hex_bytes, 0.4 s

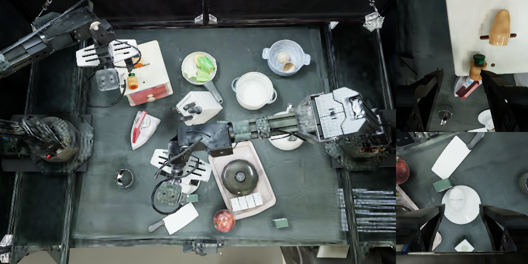R -57 817 68, -11 94 -33, -95 0 30, 53. L -232 752 363, 0 100 -9, 97 2 22, 50. Camera 925, -1 97 24, 100 1 0

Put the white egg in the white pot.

7717BA9F68027037F62C0800800800800800800384
